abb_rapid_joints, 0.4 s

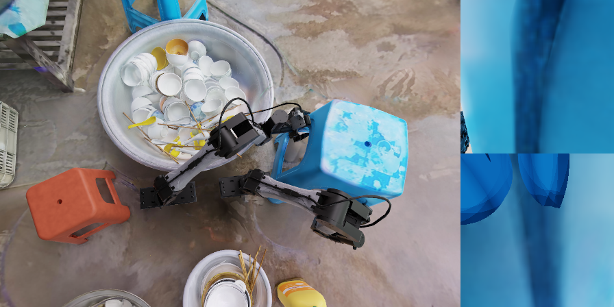R joints -126 139 55 64 -74 -22, -117 -587 270, 62 -78 -11, -78 -63 5, 90. L joints -64 153 91 56 23 9, 221 -464 286, 4 -100 -9, -99 -3 -10, 89. Camera -105 -18 1129, 27 -10 -96, -14 -99 6
T_ROB_R: MoveAbsJ [-126.2,138.5,55.0,63.7,-74.1,-21.9], vmax, fine, tool0;
T_ROB_R: g_MoveTo 90.0;
T_ROB_L: MoveAbsJ [-64.4,153.3,91.3,56.2,23.1,8.6], vmax, fine, tool0;
T_ROB_L: g_MoveTo 89.4;

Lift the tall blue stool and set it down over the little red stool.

T_ROB_R: MoveAbsJ [-126.2,138.3,56.0,63.6,-71.9,-22.4], vmax, fine, tool0;
T_ROB_R: g_MoveTo 84.6;
T_ROB_L: MoveAbsJ [-64.4,153.3,91.5,53.6,21.0,7.8], vmax, fine, tool0;
T_ROB_L: g_MoveTo 84.9;
